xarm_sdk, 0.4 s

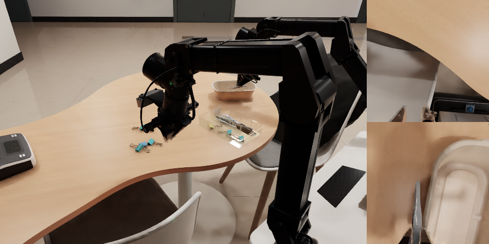R 511 -149 87, 25 21 -94, 89 -44 13, 7. L 353 343 141, 25 1 -97, 4 -100 0, 14. Camera -119 709 565, 63 -56 -53, -66 -75 0
right.set_servo_cartesian([510.6, -149.1, 86.9, 171.9, -17.5, 65.8])
right.set_gripper_position(67)
left.set_servo_cartesian([353.0, 343.5, 140.8, -179.9, -14.6, 2.4])
left.set_gripper_position(134)

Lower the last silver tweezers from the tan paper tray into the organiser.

right.set_servo_cartesian([490.5, -107.7, 88.5, 173.2, -15.8, 46.1])
right.set_gripper_position(0)
left.set_servo_cartesian([352.8, 343.3, 140.6, -179.8, -14.5, 2.4])
left.set_gripper_position(135)
